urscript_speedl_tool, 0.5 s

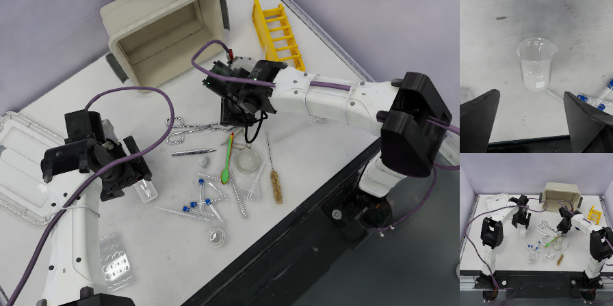R 0 715 262, -19 94 27, -98 -19 -3, 25. L -238 705 101, -1 99 12, 86 -5 50, 68. Camera 791, -1 97 24, 100 1 0

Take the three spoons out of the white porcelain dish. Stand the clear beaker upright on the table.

speedl(in_tool([0.022, 0.019, 0.028, 0.20, 0.24, 0.14]), a=5) # right
rq_move(188) # right
speedl(in_tool([0.039, 0.012, 0.031, 0.02, -0.03, 0.01]), a=5) # left
rq_move(71) # left
